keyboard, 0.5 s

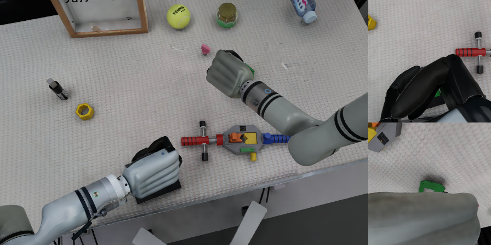R 127 697 360, 26 93 25, -85 10 52, 73, tips -21 82 125, -32 143 136, -29 87 77, -41 86 60, -60 81 54. L -57 650 158, -11 86 49, 99 10 5, 28, tips 17 94 112, 42 117 138, 36 84 80, 49 85 63, 64 81 53. Camera 770, 0 95 32, 100 0 0

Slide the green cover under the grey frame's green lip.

R> d10 f6 w13 i5 e4 l2 z10 thumb 0 -1 1 index 0 1 0 L> z8
